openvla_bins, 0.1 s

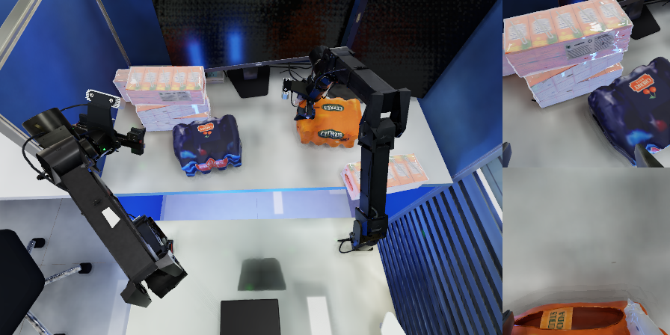R 163 -204 949, -39 40 83, 12 -87 48, 72. L -304 -100 658, 18 -47 86, 96 26 -6, 80. Camera 828, 1 -47 -88

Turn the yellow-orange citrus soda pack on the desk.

126 124 123 127 129 128 208 126 130 148 126 122 156 210
